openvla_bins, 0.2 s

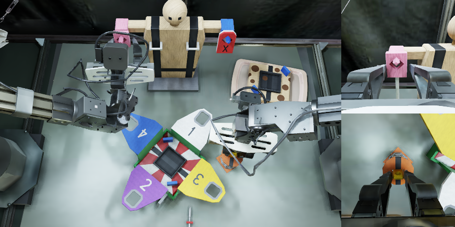R 160 102 764, -1 40 92, -98 -19 7, 19. L -114 -174 727, 0 -89 46, 100 1 2, 41. Camera 808, 0 -40 -92

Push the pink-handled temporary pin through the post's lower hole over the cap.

127 128 128 128 128 128 0 128 128 128 128 128 127 0
